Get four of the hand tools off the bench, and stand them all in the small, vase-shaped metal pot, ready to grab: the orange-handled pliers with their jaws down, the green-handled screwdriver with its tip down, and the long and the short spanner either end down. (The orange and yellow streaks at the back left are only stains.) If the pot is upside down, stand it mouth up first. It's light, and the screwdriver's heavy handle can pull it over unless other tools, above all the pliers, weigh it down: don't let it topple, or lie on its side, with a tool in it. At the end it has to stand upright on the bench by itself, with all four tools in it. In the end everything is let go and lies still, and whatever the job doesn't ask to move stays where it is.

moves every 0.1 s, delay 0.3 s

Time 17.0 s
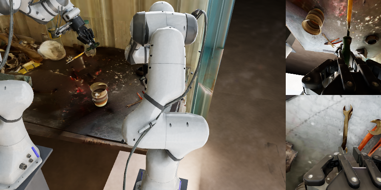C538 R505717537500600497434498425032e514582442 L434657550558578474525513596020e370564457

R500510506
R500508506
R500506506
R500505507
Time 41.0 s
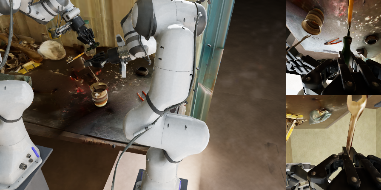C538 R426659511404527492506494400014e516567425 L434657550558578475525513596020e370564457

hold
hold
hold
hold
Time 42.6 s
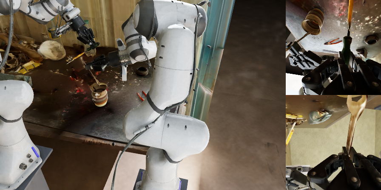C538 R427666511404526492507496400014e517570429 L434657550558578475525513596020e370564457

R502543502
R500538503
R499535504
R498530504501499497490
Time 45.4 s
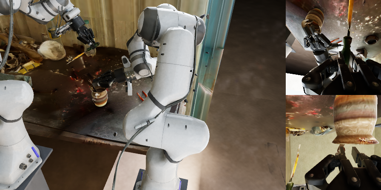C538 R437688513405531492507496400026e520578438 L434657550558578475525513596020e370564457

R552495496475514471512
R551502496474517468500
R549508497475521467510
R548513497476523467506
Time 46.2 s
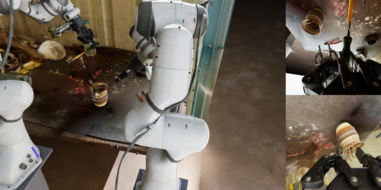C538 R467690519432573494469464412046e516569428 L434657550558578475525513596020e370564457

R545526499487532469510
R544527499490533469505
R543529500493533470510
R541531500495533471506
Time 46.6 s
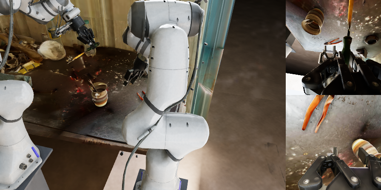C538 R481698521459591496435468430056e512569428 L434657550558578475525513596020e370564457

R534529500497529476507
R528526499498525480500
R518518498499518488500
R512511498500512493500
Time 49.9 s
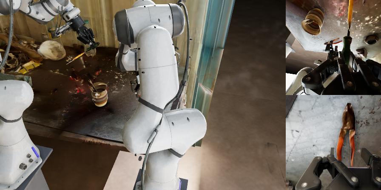C538 R498717520501600498405500468069e501575433 L434657550558578475525513596020e370564457

R497509510503499502500
R497508511503499502500
R498506511503499502500
R498506511502499502500
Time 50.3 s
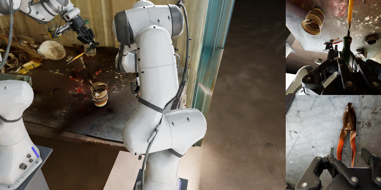C538 R498719520501600498405501468069e501575434 L434657550558578475525513596020e370564457

R498505510502499502500
R498505510502499502500
R498505509
R499505507
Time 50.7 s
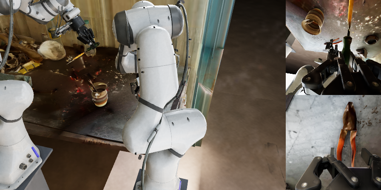C538 R498719520501600498405501468069e501576435 L434657550558578475525513596020e370564457

R499503504
R499501502
hold
R499498500
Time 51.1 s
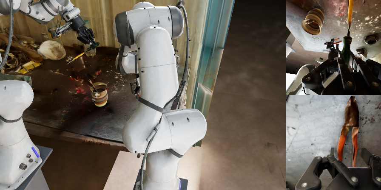C538 R498721522500600499406500467069e501577436 L434657550558578475525513596020e370564457

R499498499
R500499498
R500499498
R500499498
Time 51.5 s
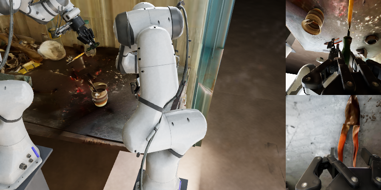C538 R497721523500600500406499467069e501577436 L434657550558578475525513596020e370564457

R500499498
R500499498
R500499498
R500499498500500500460
R500499498500500500460
R500499498500500500460
R500499498500500500468
R500499498500500500477
R500499498500500500478
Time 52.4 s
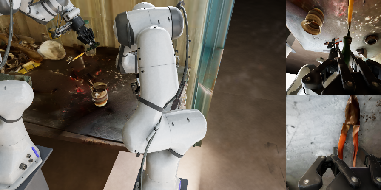C538 R497721523500600500406499467048e501577436 L434657550558578475525513596020e370564457

R500499498500500500478
R500499498
R500499498
R500499498
hold
R500494500
R500490500
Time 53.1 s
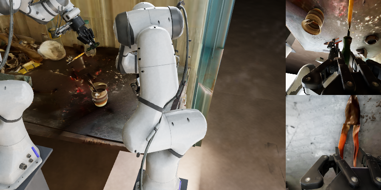C538 R497721523500600499406499467048e501577436 L434657550558578475525513596020e370564457

R499476501
R499462502
R494445500501494506490
R489432498501489510490
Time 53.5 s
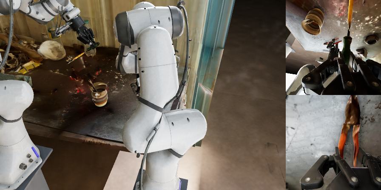C538 R497720522499600500405499467048e502576435 L434657550558578475525513596020e370564457

R478425494503482518490
R471422491505476524490
R461425488508472528490
R455429487510470530490
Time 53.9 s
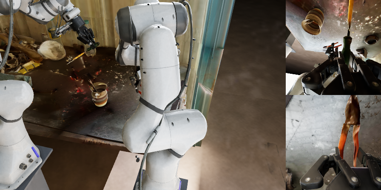C538 R493704523490600502409492459048e505570428 L434657550558578475525513596020e370564457

R448435487514470530490
R443440488516470530490
R438447488519471529490
R435451488521473529490
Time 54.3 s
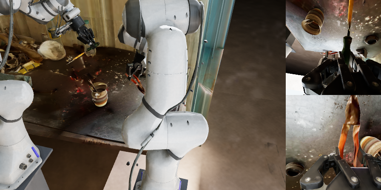C538 R479684520459591504431472434048e510562417 L434657550558578475525513596020e370564457

R431457489524475529490
R430460489526477529490
R429467489528479529490
R430471490528481529490
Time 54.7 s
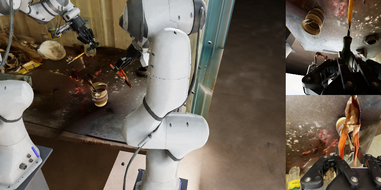C538 R456668516429570506466472410048e511559411 L434657550558578475525513596020e370564457

R441479492525485525490
R451486497521489521490
R470491503514493514490
R485493507508496509490
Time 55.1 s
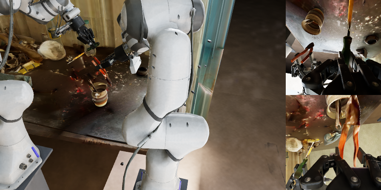C538 R435662510412547507488492401048e510559412 L434657550558578475525513596020e370564457

R494493509504498506490
R497491510502499505490
R497490509501499504490
R497491509500499504490
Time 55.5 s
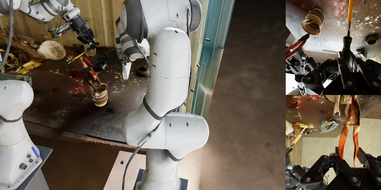C538 R430662509409540507492500400048e509560413 L434657550558578475525513596020e370564457

R497492509500499503490
R498495508
R498498505
R498501502
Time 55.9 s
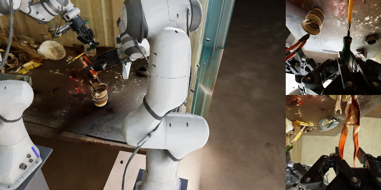C538 R430660510408538507493500400048e509560414 L434657550558578475525513596020e370564457

R499502500
hold
hold
hold
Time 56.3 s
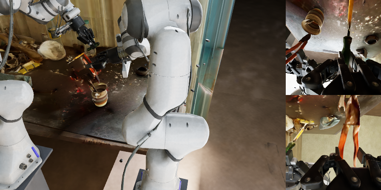C538 R429660512407537507493500400048e510561415 L434657550558578475525513596020e370564457

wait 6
R499504499
R498509499
R497521499500500498490
R497532500
R500543500
R502550501
R505550502
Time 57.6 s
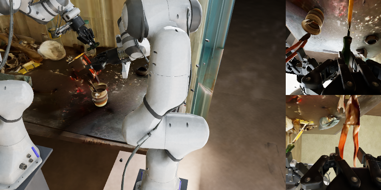C538 R429663511407537506493499400048e510563418 L434657550558578475525513596020e370564457

R507548503
R508542505
R507538507503502499490
R504533508503502500490
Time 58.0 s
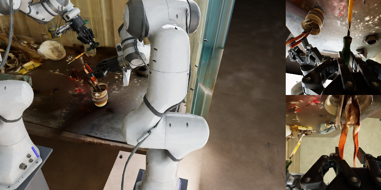C538 R430676509408538504495498400048e510566424 L434657550558578475525513596020e370564457

R501530507503502500490
R499525507502502500490
R498522506502502499490
R499516506502502499514
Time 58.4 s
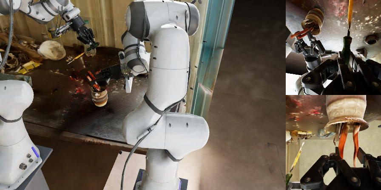C538 R432684509408538504495498400048e511569428 L434657550558578475525513596020e370564457

R499511506503502499514
R499508506503502499514
R499508505503502499507
R499509503502502499500
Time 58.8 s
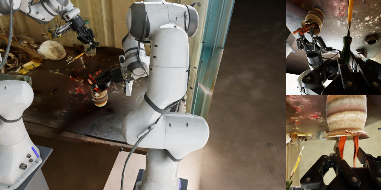C538 R432687509408538504495498400054e511571431 L434657550558578475525513596020e370564457

R499510502502502499500
R499511501
R499510500
R499506499
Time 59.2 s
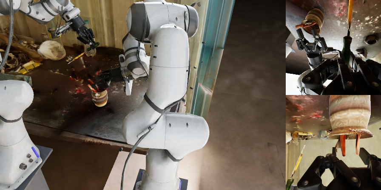C538 R432687511408538505494500400061e511572432 L434657550558578475525513596020e370564457

R499503499
hold
hold
R502498500
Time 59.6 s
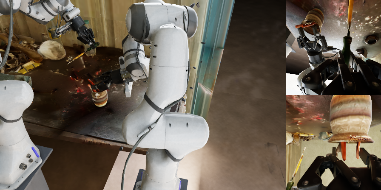C538 R431690510408538506494500400061e511572432 L434657550558578475525513596020e370564457

R501498500
R501498500
R500497500
R500497500
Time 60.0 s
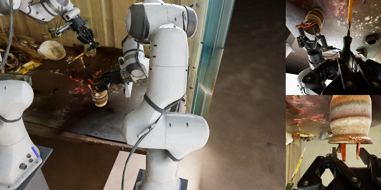C538 R432690511408539506493500400061e511572432 L434657550558578475525513596020e370564457

R500497500
R500498499
R500498499
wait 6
R506496498 L502489497496504497490
R511492498 L504478493493508494490
R522485496 L509459487488515488490
R530479493 L513446483484519483490
R540472486500500499500 L518442476481522479490
